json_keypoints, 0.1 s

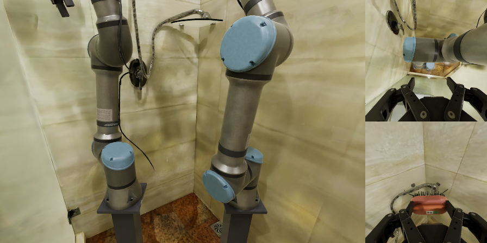R 313 -44 1417, 85 -21 -49, -25 -97 -1, 84. L 41 357 1245, 6 -28 -96, -74 -66 15, 88. Camera -564 5 1112, 94 -1 -35, 0 -100 1
{"right": {"points": [210.8, -18.8, 1475.6, 325.5, 6.8, 1418.0, 299.9, -94.4, 1416.8]}, "left": {"points": [33.3, 390.8, 1359.9, 1.3, 321.4, 1252.9, 80.7, 392.3, 1237.3]}}

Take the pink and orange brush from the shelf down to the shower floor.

{"right": {"points": [222.4, -8.9, 1441.3, 332.7, 12.4, 1377.9, 307.6, -79.1, 1374.5]}, "left": {"points": [33.1, 390.8, 1359.9, 1.3, 321.5, 1252.8, 80.6, 392.4, 1237.3]}}
